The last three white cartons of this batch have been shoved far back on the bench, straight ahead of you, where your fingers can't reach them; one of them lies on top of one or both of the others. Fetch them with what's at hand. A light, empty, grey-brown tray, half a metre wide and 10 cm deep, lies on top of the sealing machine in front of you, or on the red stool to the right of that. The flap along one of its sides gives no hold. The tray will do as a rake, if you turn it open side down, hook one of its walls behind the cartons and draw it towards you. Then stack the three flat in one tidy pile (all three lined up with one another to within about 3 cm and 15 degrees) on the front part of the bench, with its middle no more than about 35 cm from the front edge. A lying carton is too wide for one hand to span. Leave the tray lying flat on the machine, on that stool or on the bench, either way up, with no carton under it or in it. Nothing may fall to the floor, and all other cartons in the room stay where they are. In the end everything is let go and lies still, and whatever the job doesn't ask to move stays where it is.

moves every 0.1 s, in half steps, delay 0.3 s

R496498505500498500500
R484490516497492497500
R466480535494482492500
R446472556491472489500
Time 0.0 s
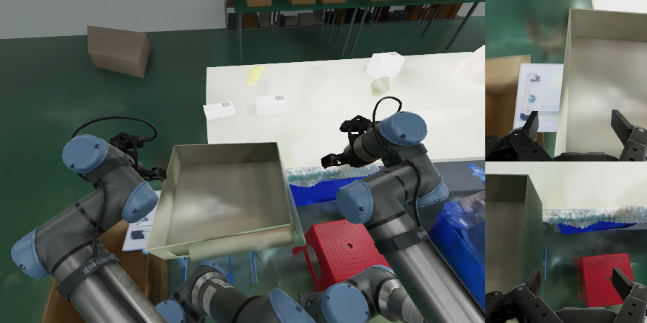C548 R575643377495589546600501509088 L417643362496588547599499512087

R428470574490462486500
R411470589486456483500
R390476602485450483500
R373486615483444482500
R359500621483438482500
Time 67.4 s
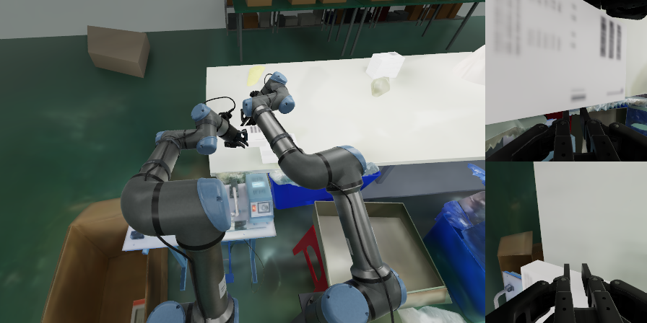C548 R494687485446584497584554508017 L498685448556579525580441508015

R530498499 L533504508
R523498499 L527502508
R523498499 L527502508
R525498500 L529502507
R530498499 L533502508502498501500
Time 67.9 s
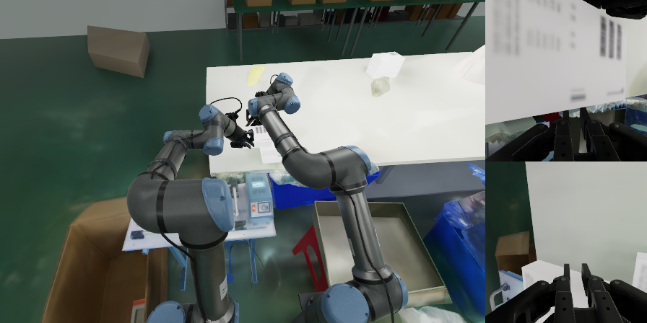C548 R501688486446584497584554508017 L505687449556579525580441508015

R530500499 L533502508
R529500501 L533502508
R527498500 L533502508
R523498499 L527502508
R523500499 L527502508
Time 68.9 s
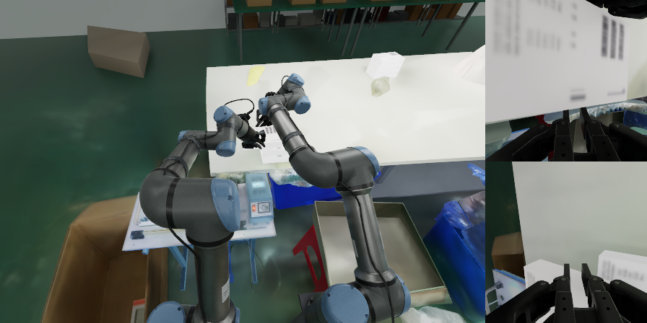C548 R514690488446584497584554508017 L519690451555579525580441509015

R523504499 L527500508
R523504499 L527500508
R525506500 L529500509
R529504501 L532502510
R529506501 L531502510
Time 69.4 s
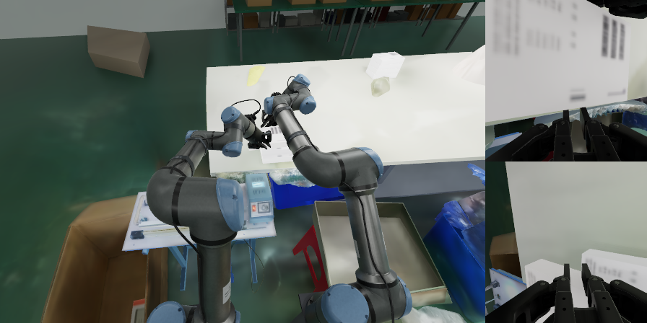C548 R521691488446584497584554508017 L526691452555579525580441509015

R527506500 L531502510
R525506500499498502500 L527500508
R521504500 L525500508
R515502499 L518498508
R513504500 L517502507
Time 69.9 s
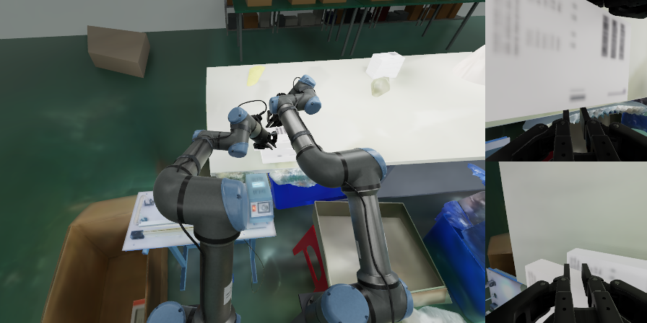C548 R528693489446584497584554508017 L533692453555579525580441509015

R513506498 L515502507
R513508498 L515504507
R513508498 L515502507
R511506499 L513502506
R509508499 L511502506
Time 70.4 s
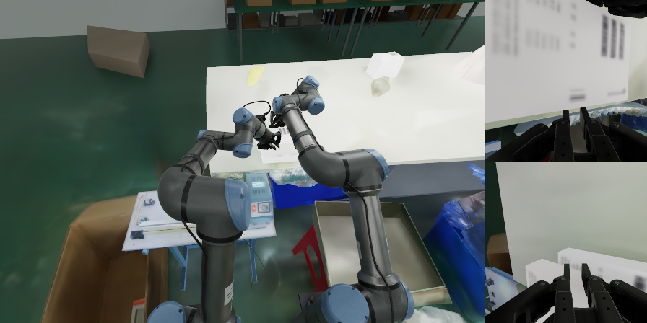C548 R532694490446584497584554509017 L537694453555579525580441509015

R509506499 L510502507
R509504499 L510502507
R507504498 L508502507
R505504497 L506500506
R505504497 L506500506
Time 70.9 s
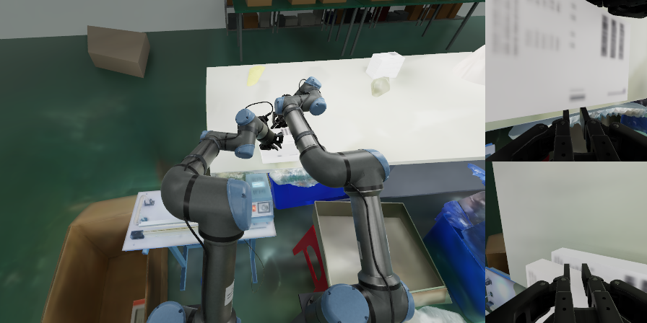C548 R535696490446584497584554509017 L540695453555579525580441509015

R505504497 L506498506
R503504497 L505498506
R503504497 L505498506502498501500
R503504497 L505498506
R503504497 L505498506
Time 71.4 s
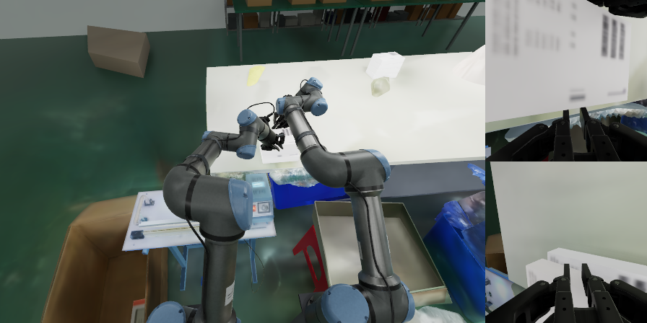C548 R536696490446584497584554509017 L542696454555579525580441509015

R503504497 L505498506
R503504497 L505498506
R505504497 L505500506
R503504497 L505500506
R503504497 L505500506
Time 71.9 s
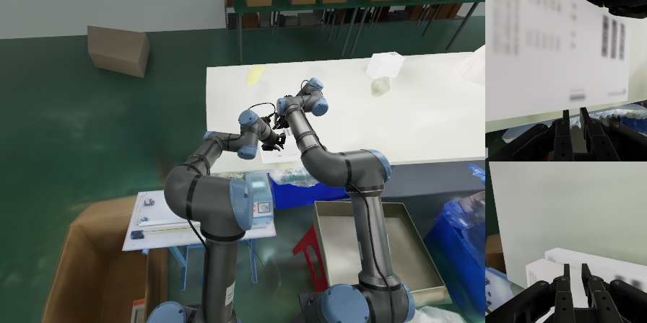C548 R538697490446584497584554509017 L543696454555579526580441509015

R503504497 L505500506
R503504499 L505498506
L503498505
L501496504
L499498504
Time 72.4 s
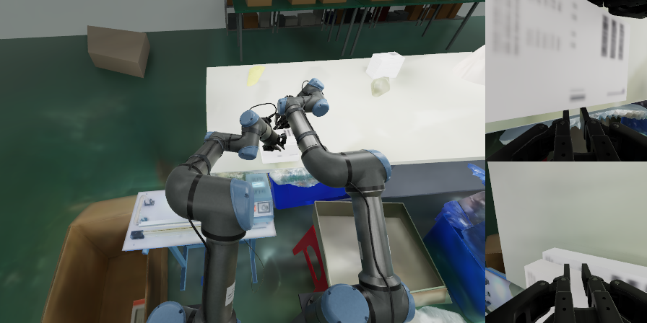C548 R538697490446584497583554509017 L544697454555579526580441509015

L499498504
L499498504
L499498504
L499498504
L499498504
R499498502 L500498500
R500498506 L499498496
R498490512 L500490487
R498482518 L502478480
R520464517 L488454471
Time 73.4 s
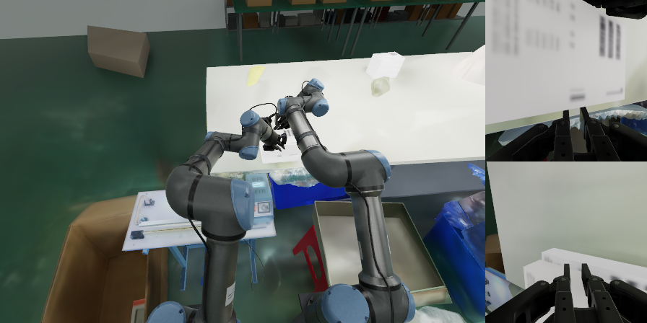C548 R539698491446584496583554509017 L544697454555579526580441509015

R540450513 L474436464
R559436500 L453420464
R562432490 L441416467
R571426474500500500540 L431412468502500501540
R577422463500500500540 L425408466502500501540
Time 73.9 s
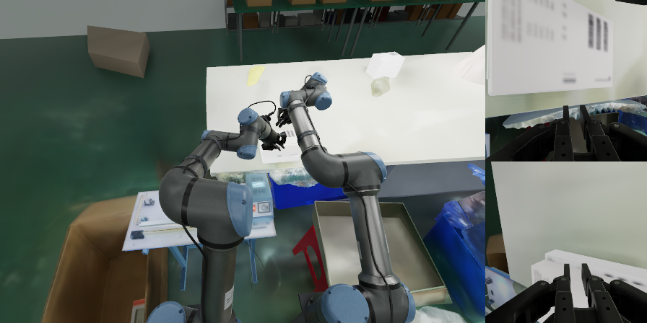C548 R543691494446584496583554509017 L541689448555579526580441509015

R578416453500500500540 L421408465500500500540
R575406448502500501540 L420408466500500500540
R565418453502500501540 L431420472500500500540
R555428459500500500534 L442430477502500501534
R530458478500498500522 L468458490503500499521
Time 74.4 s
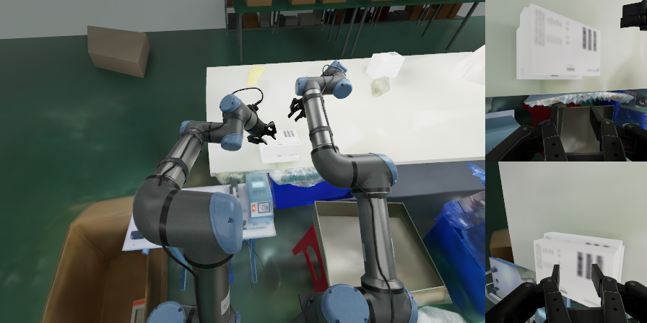C548 R559674487446584496583554508048 L525669441555579526581441509047

R513480492500498500511 L487480496503500499509
L500496500
hold
hold
hold
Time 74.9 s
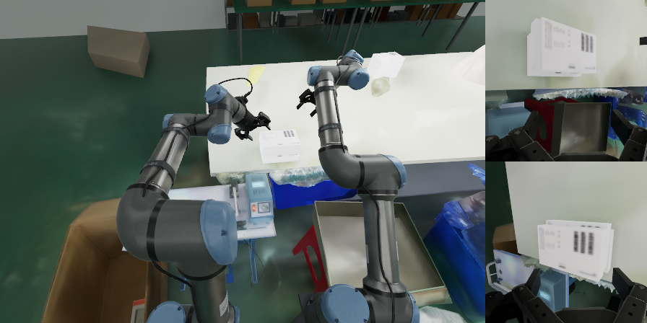C548 R568663481446584495583555509088 L515659437555579527580441509087

hold
hold
hold
hold
hold
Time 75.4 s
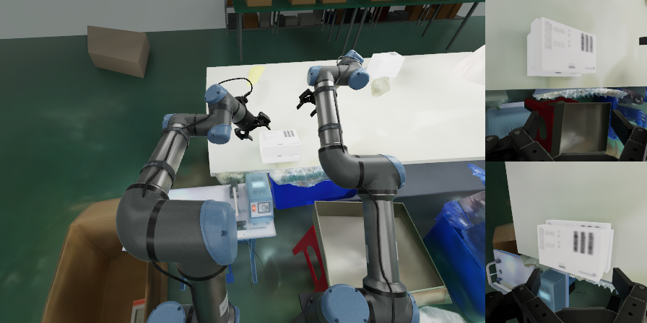C548 R568663481446584495583555509088 L515659437555579527580441509087

hold
hold
hold
hold
hold
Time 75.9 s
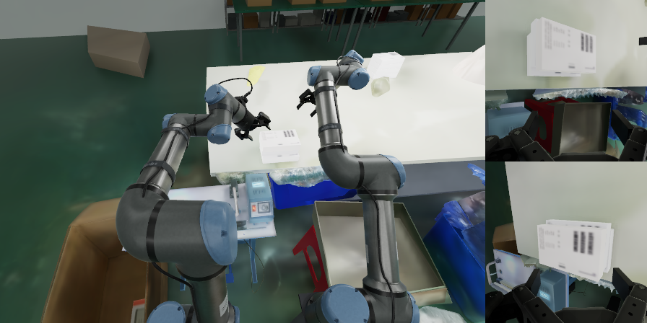C548 R568663481446584495583555509088 L515659437555579527580441509087

hold
hold
hold
hold
hold
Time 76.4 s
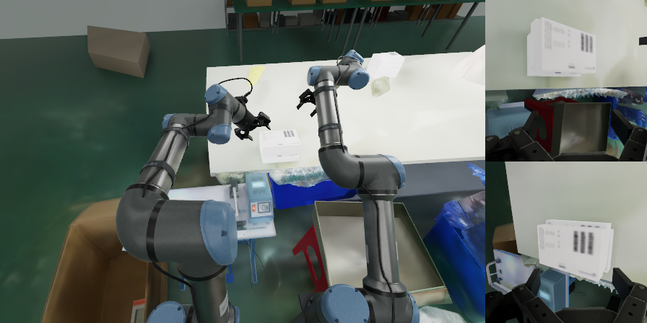C548 R568663481446584495583555509088 L515659437555579527580441509087

done
